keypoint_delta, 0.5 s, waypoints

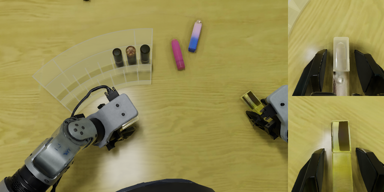R 252 695 158, -42 71 56, 82 2 58, 39. L -35 694 129, 55 77 31, 52 -3 -85, 37. Camera 708, 0 97 26, 100 0 0

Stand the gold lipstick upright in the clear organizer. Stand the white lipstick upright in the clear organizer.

R495485512513522482522520485 L507489509483515490477513496
